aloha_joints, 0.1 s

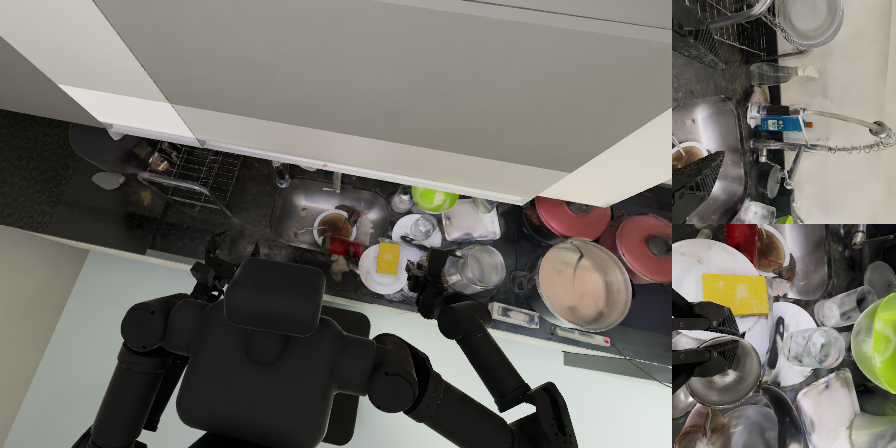R joints 61 -68 -29 -138 -92 27 -38, 305 -328 257, 53 6 -85, 0 -100 -7, 7. L joints 72 8 7 -149 7 -5 -6, 274 216 383, 96 -17 -23, -18 -98 0, 95. Camera 60 -113 1340, 29 6 -95, 20 -98 0
[1.264, 0.147, 0.125, -2.595, 0.130, -0.086, -0.104, 1.00, 1.072, -1.189, -0.508, -2.415, -1.600, 0.475, -0.657, 0.08]

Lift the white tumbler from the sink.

[1.264, 0.147, 0.125, -2.595, 0.130, -0.086, -0.104, 1.00, 1.076, -1.187, -0.511, -2.413, -1.602, 0.477, -0.655, 0.00]
